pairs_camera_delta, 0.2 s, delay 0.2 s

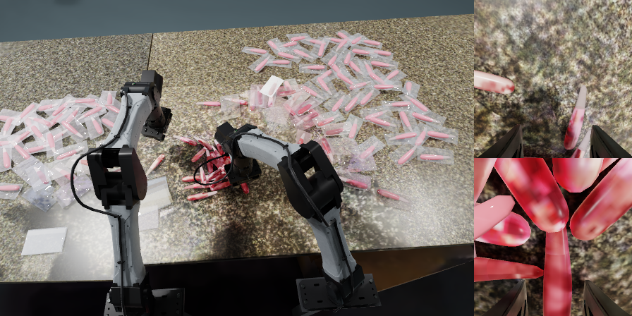R 19 81 956, 2 54 84, 94 -29 16, 40. L -251 -85 972, -4 33 94, 23 -92 33, 48. Camera 871, -3 -53 -85

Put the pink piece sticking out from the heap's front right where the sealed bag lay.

R: position x=+2 y=+6 z=+1 rotation rx=-0.6 ry=+0.7 rz=-0.3 | L: position x=+77 y=-16 z=+39 rotation rx=+0.4 ry=+2.9 rz=+13.2 grip=-9
